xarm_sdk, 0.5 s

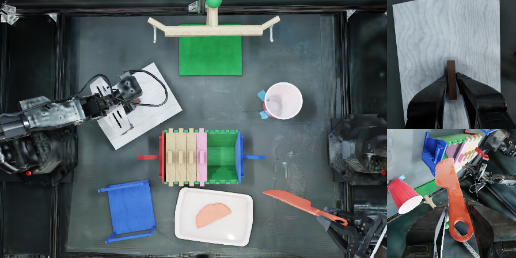R -139 -264 249, 37 73 -57, -36 68 64, 21. L 132 196 66, 21 -37 -90, -86 -51 1, 10. Camera 5 0 900, 7 2 -100, -1 -100 -2
right.set_servo_cartesian([-139.3, -263.9, 248.7, 131.7, 31.1, 178.0])
right.set_gripper_position(281)
left.set_servo_cartesian([132.4, 195.8, 66.3, 179.7, -25.2, -59.5])
left.set_gripper_position(130)

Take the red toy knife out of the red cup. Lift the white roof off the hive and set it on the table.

right.set_servo_cartesian([-139.3, -263.9, 248.7, 131.7, 31.2, 178.0])
right.set_gripper_position(0)
left.set_servo_cartesian([132.9, 196.4, 66.5, 179.8, -25.5, -59.5])
left.set_gripper_position(669)
